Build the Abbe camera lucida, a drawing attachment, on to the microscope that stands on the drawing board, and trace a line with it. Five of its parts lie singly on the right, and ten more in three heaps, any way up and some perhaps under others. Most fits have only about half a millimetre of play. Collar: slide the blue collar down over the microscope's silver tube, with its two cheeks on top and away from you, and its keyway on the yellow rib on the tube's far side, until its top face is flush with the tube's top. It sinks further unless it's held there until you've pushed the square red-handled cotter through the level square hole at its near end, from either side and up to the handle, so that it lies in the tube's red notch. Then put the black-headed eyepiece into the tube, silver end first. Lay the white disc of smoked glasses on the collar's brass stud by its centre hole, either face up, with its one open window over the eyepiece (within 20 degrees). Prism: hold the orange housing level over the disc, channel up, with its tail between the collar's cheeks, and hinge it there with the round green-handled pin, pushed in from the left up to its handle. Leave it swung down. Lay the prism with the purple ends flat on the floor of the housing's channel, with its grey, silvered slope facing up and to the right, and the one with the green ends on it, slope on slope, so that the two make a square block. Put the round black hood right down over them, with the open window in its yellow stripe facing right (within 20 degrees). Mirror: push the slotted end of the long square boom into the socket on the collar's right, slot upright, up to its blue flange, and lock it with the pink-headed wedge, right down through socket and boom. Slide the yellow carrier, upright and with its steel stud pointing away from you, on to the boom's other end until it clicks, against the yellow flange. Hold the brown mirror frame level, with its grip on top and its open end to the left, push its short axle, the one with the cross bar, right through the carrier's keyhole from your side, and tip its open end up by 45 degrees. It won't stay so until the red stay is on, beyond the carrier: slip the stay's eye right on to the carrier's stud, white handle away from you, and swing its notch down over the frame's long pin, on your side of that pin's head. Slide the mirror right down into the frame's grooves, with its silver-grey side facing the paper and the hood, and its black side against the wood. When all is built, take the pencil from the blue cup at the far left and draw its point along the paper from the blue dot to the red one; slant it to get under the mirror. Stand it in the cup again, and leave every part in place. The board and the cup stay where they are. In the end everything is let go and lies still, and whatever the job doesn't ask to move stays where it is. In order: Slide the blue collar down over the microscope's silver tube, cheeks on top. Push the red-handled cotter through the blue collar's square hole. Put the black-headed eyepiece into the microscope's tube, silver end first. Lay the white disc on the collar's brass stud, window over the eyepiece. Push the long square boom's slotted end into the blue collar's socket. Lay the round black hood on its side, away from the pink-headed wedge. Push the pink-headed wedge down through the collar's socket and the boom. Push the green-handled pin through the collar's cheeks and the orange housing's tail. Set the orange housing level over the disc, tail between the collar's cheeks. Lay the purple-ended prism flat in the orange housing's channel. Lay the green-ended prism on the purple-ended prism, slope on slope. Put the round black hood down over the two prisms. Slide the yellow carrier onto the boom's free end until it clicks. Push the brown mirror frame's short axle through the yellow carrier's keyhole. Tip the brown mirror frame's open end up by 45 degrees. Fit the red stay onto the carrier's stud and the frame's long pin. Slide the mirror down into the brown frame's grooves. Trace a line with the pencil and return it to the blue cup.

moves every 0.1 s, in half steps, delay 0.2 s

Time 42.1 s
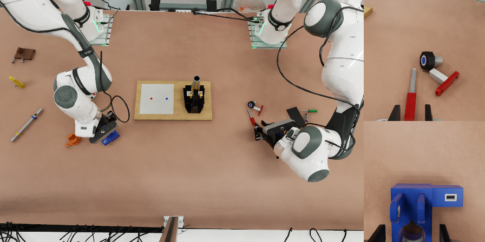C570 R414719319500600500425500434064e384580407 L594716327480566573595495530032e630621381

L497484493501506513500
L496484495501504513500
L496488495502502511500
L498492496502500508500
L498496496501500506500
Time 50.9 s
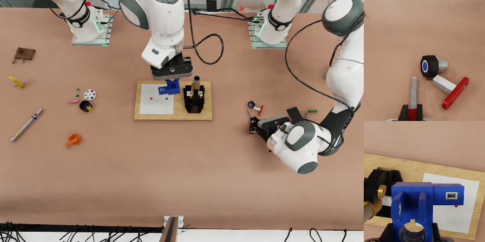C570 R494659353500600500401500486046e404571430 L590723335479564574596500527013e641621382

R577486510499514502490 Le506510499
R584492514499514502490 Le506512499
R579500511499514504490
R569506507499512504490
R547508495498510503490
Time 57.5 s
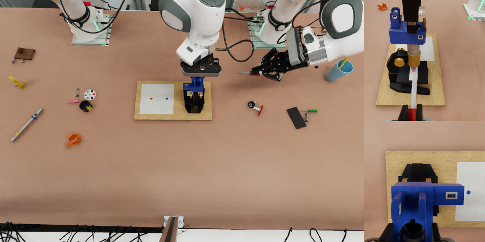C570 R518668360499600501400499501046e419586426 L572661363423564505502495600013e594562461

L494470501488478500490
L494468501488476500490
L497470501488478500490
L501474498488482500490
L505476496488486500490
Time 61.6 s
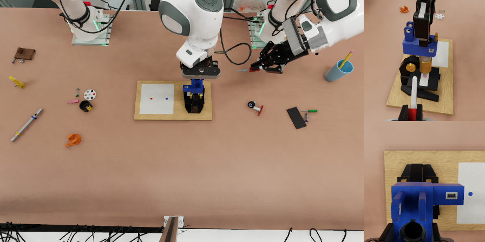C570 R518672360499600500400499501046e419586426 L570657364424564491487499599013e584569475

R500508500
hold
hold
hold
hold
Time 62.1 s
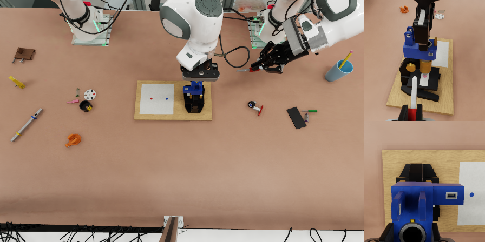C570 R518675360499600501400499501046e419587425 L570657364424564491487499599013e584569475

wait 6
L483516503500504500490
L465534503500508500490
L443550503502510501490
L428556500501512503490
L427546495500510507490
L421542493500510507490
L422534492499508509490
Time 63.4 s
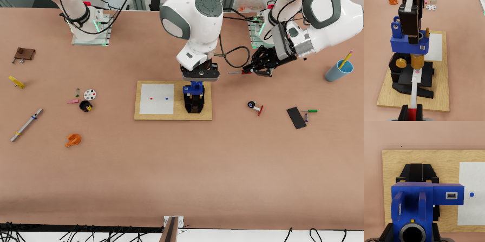C570 R518675360499600501400499501046e419587425 L563665366426567497494498600013e584568473

L427530490501506510490e529478457
L433520492501504510490e527480463
L441512492501502510490
L449504490501500510490
L463500490499498509490
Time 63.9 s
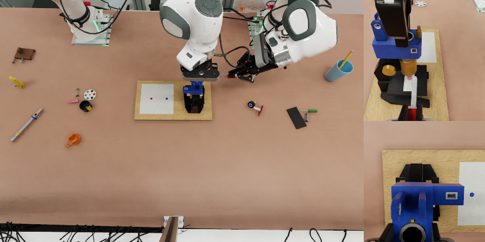C570 R518675360499600501400499501046e419587425 L551674367427568503502497600013e586566467

L468498491499496509490
L471498493498496506490
L471498493498494506490
L470498495498494506490
L470496495500494507490
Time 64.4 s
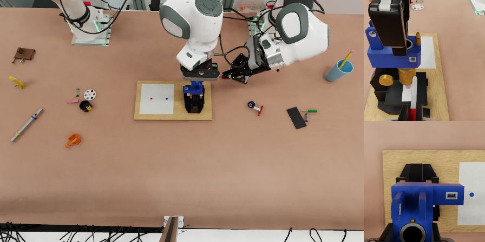C570 R518675360499600500400499501046e419587425 L546674366426567504504497600013e588565465

L476496496501494506490
L477496495501494506490
L479496496501494506490
L482496495501492506490
L484496495501492506490
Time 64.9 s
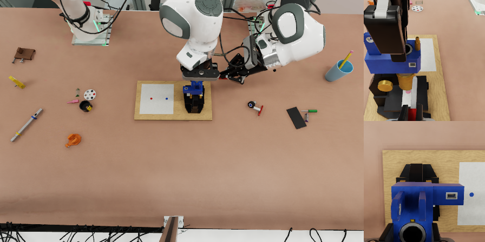C570 R518675360499600500400499501046e419587425 L543675366426567504505498600013e587565465

L487496494501492506490
L486496496502492504490
L488496497502492504490
L489498498502494504490
L493500500
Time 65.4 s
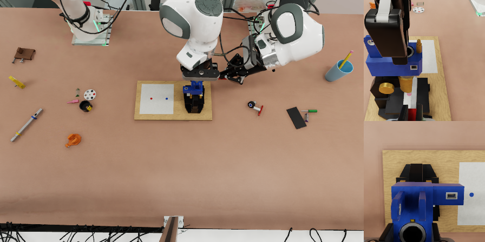C570 R518675360499600500400499501046e419587425 L542674366425566503504499600013e587566465

L496500502
hold
hold
hold
hold
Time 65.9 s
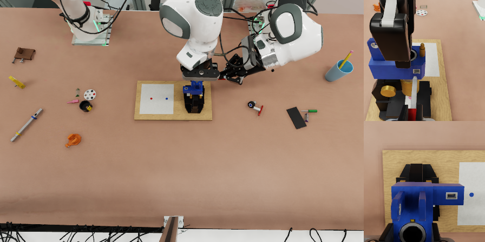C570 R518675360499600500400499501046e419587425 L541674365424565502501498600013e587566465

hold
hold
hold
hold
hold
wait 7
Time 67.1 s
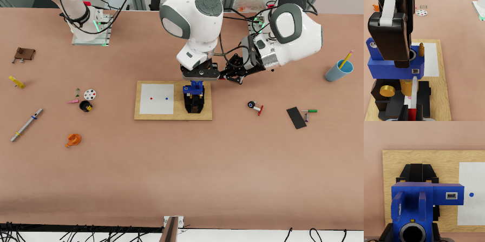C570 R518675360499600500400499501046e419587425 L541674366424565502501498600013e587565465

L497500501
L494500501
L494498501
L493498500
L494498498497498501490
L492498497
L492498497
L493500500
L494500498
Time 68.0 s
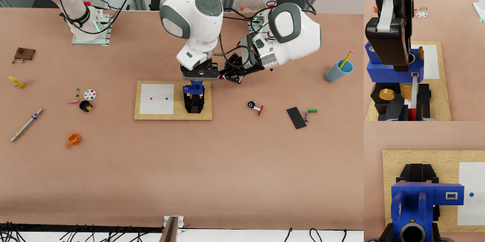C570 R518675360499600500400499501046e419587425 L539674366423564502501498600013e588565466

L492500497
L492502497
L489502498
L488502497
L485502497
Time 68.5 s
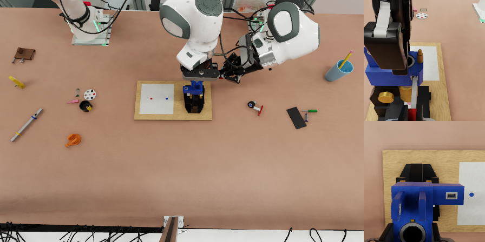C570 R518674360499600500400499501046e419587425 L538673366423564501501499600013e588565466

L482502498
L483502496
L485502497
L488500497
L488500497
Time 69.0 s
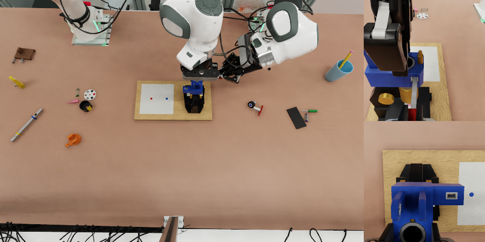C570 R518674360499600500400499501046e419587425 L537674366423564501501499600013e588565466

L488500497
L488500497
L489500498
L492500497
L495500497
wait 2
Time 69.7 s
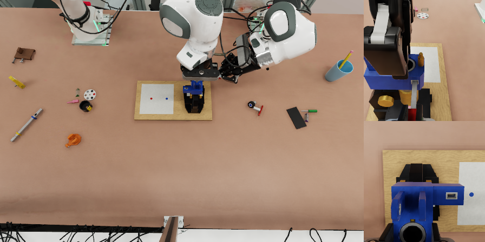C570 R518674360499600500400499501046e419587425 L536674366424564501500499600013e587566466

hold
L504500498
L506500499
L506500499
L506500499
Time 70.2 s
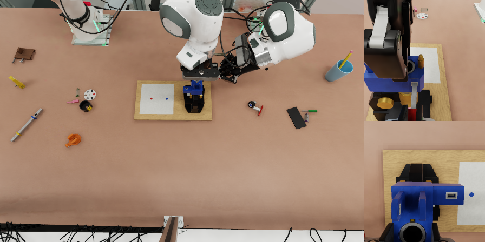C570 R518674360499600500400499501046e419587425 L535674366424564501501499600013e587566466

L506500499
L506500499
hold
hold
hold
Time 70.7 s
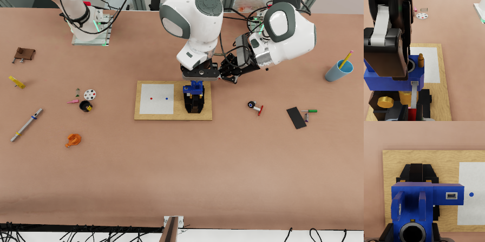C570 R518674360499600500400499501046e419587425 L536674366424564501501499600013e586566466

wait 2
L500500500
hold
L497500501
L494500501499500497490
L493500500
L490502501
L486502500
L483502501
L478502500
L477502502
L476502501
L476502501
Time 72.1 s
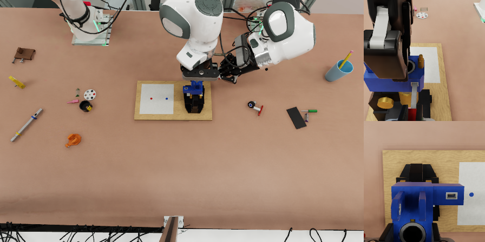C570 R518674360499600500400499501046e419587425 L535674366424565502501499600013e586567467

L474502500
L472502499
L472502499
L474500500
L479500498
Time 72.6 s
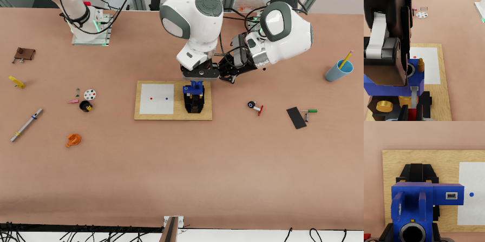C570 R518675360499600501400499501046e419587425 L533674366424565501501499600013e585567467

L482500498
L484500499
L484500499
L484500499
L487500498
L488500500
L488500500
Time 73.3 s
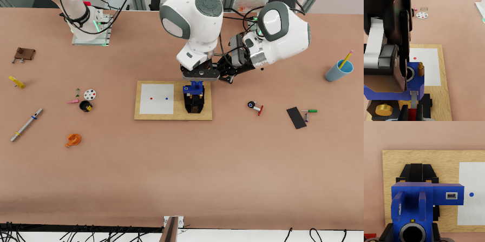C570 R518675360499600501400499501046e419587425 L531674366425566501501499600013e585567467

L490500501
L491500499
L493500500
L493500500
L493500500
L494500501
L496500499
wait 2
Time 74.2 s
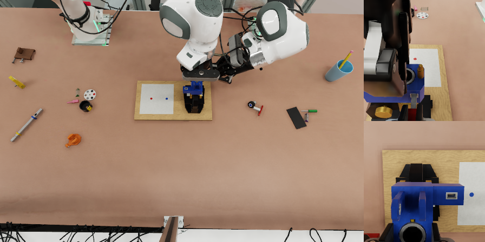C570 R518675360499600501400499501046e419587425 L530674366425566501501499600013e584567467

hold
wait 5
L500498500
L497498501
L493498500
L490498501
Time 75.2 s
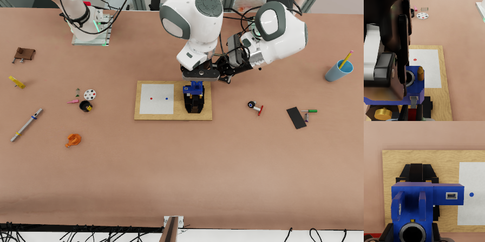C570 R518675360499600501400499501046e419587425 L529674366425566501501499600013e584567467

L488498500
L486498500
L483498501
L483498501
L483498501
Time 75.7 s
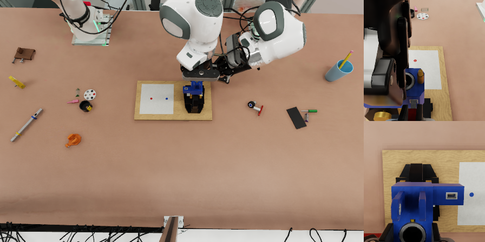C570 R518675360499600501400499501046e419587425 L528674366425566501500499600013e584567467

L478498500
L478496500
L476496501
L476496501
L476496501
L476496501
L476496501
L476496501
L476496501
L476496501
L476496501
L476496501
L476496501
L476496501
L476496501
L476496501
L486498500
L498500499
L497500501500500500514
L497500501500500500512
L497500501500500500512
hold
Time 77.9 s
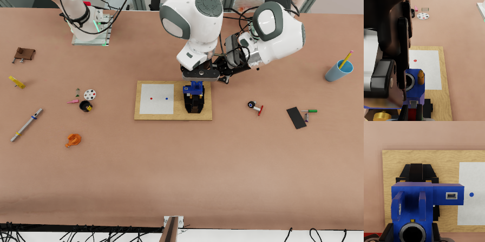C570 R518675360499600501400499501046e419587425 L528674366425566501500499600018e584568467

hold
L501496498
L501496498
L501496498
L501496498
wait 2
L501498503
L501500503499504504500
L515506503
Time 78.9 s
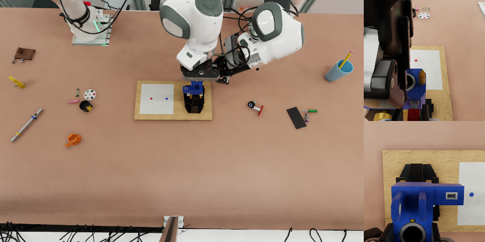C570 R518675360499600501400499501046e419587425 L527675366425566500500499600025e584568467

L529510503498504506500
L542518501498502506500
L552522505498502506500
L544524510
L543522511
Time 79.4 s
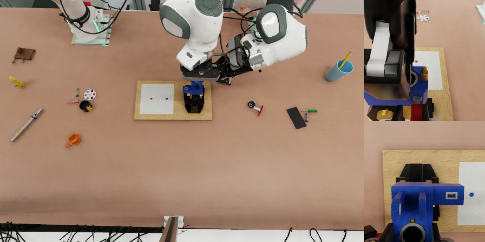C570 R518675360499600501400499501046e419587425 L530674365423564501501499600025e584567465

L540522512
L540522512498502503500
L537520513
L537520513
L536518511
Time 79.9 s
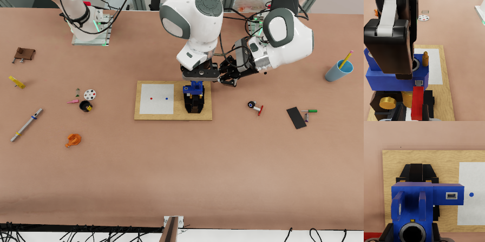C570 R518675360499600500400499501046e419587425 L535676364422562501501499600025e585567463

L534518513
L537518513
L532518514499502502475
L525516516499504502475
L520516518500504500477
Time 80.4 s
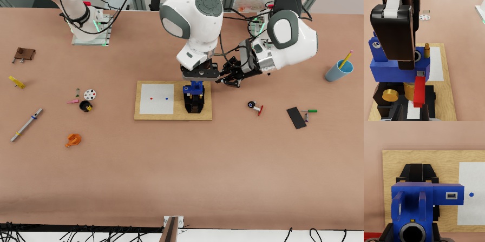C570 R518675360499600500400499501046e419587425 L538677364421561501500499600024e586566461

L517516518500504500494
L515516517
L515516517
L513514516
L511510512
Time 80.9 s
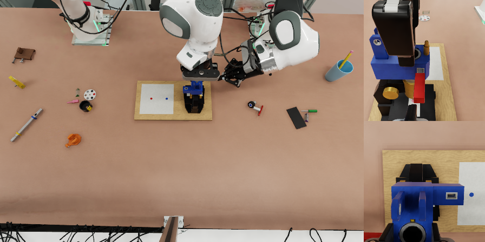C570 R518675360499600500400499501046e419587425 L540677364420561501501500600000e586566460

L507506507
L503502502
hold
L502500497
L503500495
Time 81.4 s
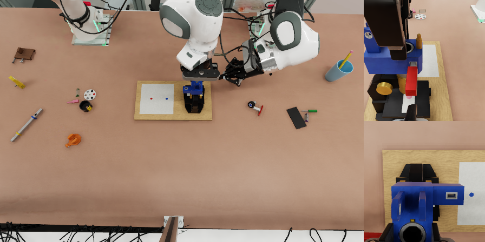C570 R518675360499600500400499501046e419587425 L541679366420560502502499600000e588565460

L501500496
hold
hold
hold
hold
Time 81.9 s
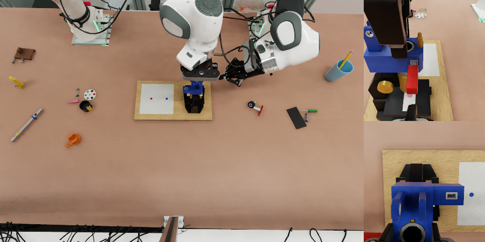C570 R518675360499600500400499501046e419587425 L541679366421561502502500600000e588565460

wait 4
R500500500498500499514
R500500500498500499512
R500500500498500499512
R500500500500500500509
R504504505
R506508509
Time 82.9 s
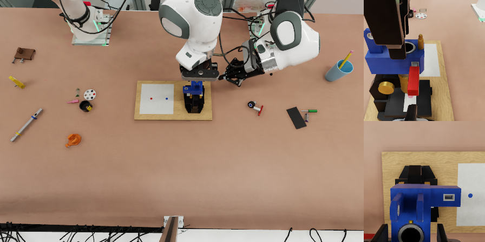C570 R517674359499600500400499502058e419586425 L541679366421561502502500600000e588565460

R506510509
R506508506
R506504502
R506502499
R506502499
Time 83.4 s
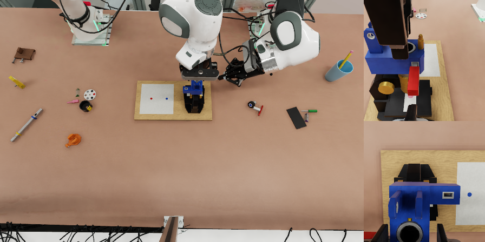C570 R517674360498600500400498501058e419586426 L541679366421561502502500600000e588565460

R506492499
R506482499
R499462497
R495444497
R471428500
R448422502
R422434506
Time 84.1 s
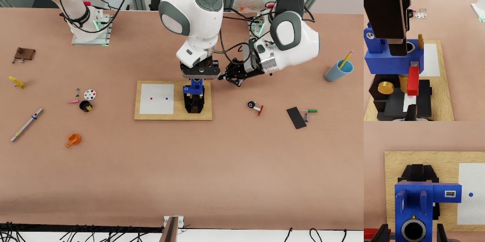C570 R518671360500600499400500501058e418585426 L541679366421561502502500600000e588565460

R398452509
R390470514
R385484518
R387492519
R389498520
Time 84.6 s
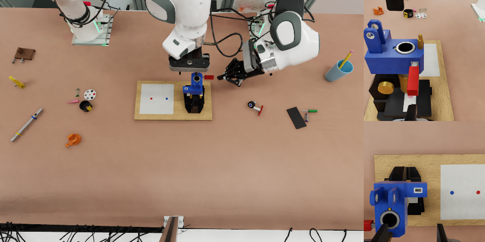C570 R506661359498600499400499502058e410576429 L541679366421561502502500600000e588565460

R413498519
R414498518503498495500
R411500518503498495500
R402502517503498495500
R421500518505498496500
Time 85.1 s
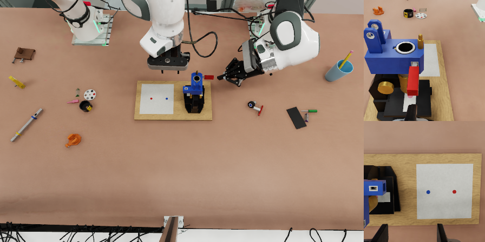C570 R489661360497600498400497502058e400567435 L541679366421561502502500600000e588565460

R420500519506498494500
R419502518504498493500
R410506517504500493500
R427504517504500493500
R423504519505500492500
